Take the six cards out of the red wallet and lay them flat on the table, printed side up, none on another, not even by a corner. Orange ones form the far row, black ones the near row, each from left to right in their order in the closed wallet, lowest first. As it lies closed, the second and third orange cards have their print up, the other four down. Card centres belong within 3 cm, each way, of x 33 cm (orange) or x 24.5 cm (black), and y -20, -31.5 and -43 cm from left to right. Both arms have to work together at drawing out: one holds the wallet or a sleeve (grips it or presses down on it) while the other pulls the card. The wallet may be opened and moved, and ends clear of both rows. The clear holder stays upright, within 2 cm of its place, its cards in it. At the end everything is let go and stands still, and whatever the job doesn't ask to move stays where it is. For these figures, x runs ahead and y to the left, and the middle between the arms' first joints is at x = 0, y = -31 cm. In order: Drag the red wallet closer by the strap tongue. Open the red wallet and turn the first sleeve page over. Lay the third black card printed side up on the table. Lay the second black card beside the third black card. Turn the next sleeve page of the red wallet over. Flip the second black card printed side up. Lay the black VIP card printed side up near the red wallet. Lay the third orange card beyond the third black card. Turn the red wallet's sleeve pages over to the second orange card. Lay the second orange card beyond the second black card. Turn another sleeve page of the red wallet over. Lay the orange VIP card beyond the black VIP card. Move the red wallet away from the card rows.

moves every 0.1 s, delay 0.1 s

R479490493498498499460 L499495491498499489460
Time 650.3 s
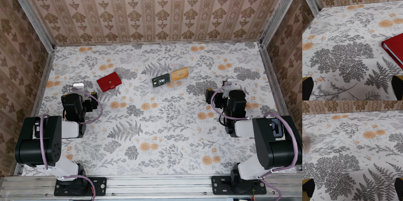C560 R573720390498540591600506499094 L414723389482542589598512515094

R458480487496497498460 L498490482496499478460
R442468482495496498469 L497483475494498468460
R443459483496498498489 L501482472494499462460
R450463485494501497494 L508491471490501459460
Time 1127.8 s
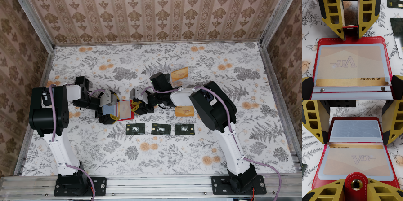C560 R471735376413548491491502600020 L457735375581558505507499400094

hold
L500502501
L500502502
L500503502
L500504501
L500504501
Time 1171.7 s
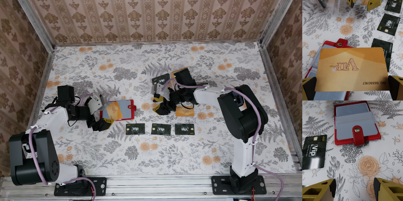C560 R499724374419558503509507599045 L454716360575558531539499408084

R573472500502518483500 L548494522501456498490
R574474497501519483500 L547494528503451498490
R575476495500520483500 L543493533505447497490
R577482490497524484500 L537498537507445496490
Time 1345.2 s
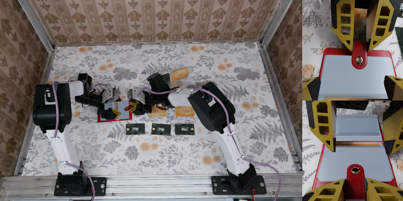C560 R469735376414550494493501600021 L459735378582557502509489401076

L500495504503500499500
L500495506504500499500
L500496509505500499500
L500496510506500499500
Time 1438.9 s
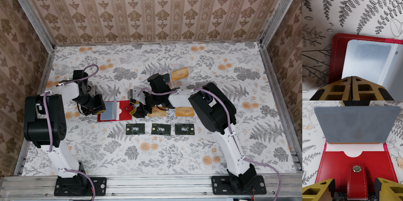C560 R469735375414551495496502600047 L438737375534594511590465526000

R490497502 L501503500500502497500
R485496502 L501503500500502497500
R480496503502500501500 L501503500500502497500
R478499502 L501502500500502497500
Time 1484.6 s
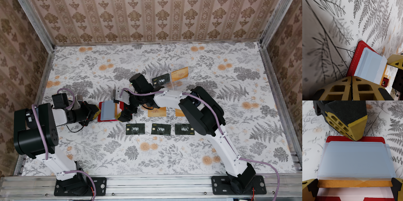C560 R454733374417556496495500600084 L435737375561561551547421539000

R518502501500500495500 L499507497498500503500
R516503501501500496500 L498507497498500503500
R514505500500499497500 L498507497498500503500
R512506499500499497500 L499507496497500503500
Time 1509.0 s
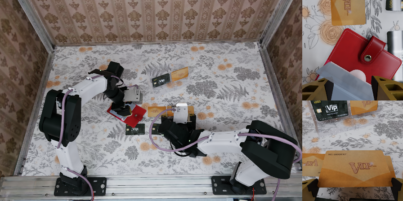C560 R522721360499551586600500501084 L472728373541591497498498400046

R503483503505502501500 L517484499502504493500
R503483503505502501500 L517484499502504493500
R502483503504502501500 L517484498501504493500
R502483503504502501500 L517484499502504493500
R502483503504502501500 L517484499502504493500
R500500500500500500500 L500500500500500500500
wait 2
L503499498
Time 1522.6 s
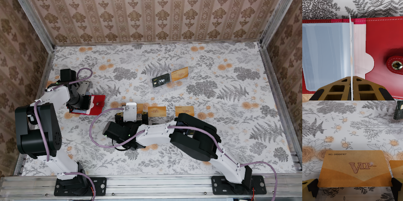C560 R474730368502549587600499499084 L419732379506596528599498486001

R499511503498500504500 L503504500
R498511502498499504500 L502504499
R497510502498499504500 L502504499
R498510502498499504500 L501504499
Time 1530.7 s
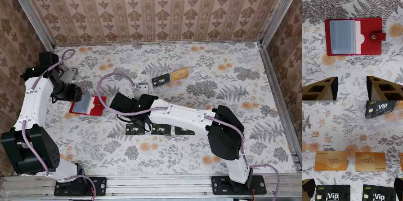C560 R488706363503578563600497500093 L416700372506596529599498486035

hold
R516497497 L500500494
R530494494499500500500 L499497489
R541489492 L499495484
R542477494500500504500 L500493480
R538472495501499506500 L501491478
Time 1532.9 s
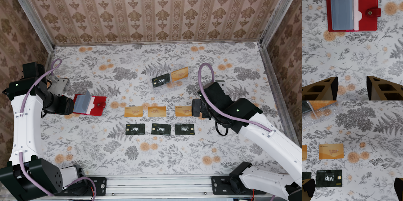C560 R552693354503581559600501494093 L414691354506595529599498486035

R519500489497494499500 L503506493
R516498490498495499500 L502505493
R511498491498494500500 L502505493
R508499492498495499500 L502505493
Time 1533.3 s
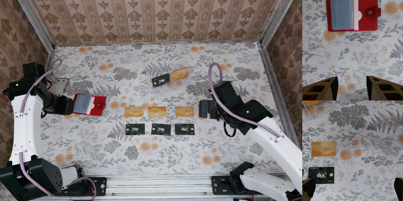C560 R558692352503582557600500495093 L414691353506595529599498486035

R508500492498495500500 L503505494
R507499492498495500500 L503505494
R508499493498496500500 L503505494
R506499493499495500500 L503505494
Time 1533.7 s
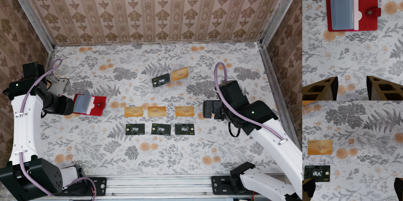C560 R561692351503583556600499495093 L414691353506595529599498486035

R503499494499495500500 L503505493
R500499494500495500500 L502504495
R499499495499496500500 L501501497
R498500495499496501500 L501501498
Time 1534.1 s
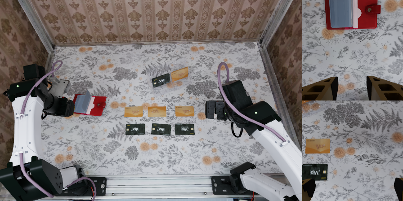C560 R563691351503583556600499496093 L415692352506596528599498486035

R498500495500497501500 L501501498
R498499496500497501500 L501501498
R499499496 L501501498
R499499496 L501501498
R499499496 L501501498
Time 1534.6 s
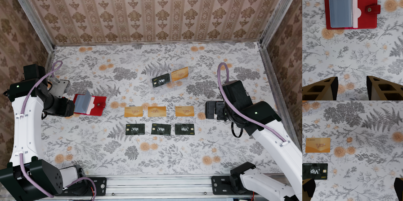C560 R563692351503583555600499497093 L415692352506596528599498486035

R499499496500497501500
R499499496
R499499497
R499500497
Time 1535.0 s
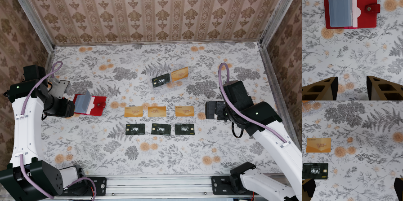C560 R563691350502583556600500497093 L415692352506596528599498486035

R499500497
R499500497
R499500497
R499500497
R499500498
R499500498
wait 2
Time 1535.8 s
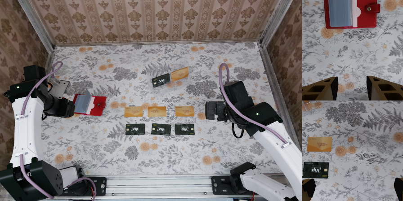C560 R562691350501583556600500498093 L415692352506596528599498486035

hold
hold
hold
hold
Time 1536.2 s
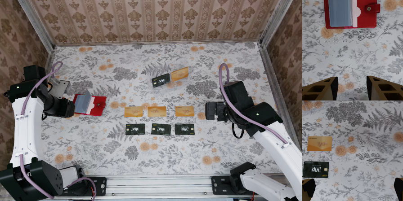C560 R562691350501583556600500499093 L415692352506596528599498486035

hold
hold
hold
hold
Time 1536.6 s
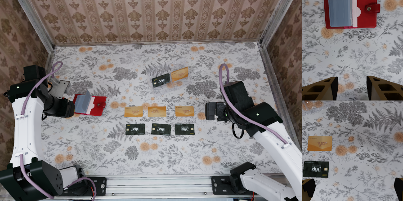C560 R562691350501583555600500499093 L415692352506596528599498486035

hold
hold
hold
hold
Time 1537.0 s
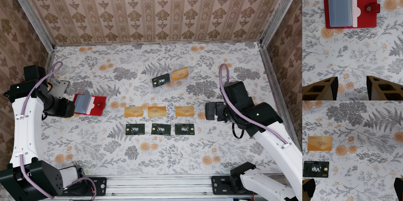C560 R562691350501583555600500499093 L415692352506596528599498486035

done
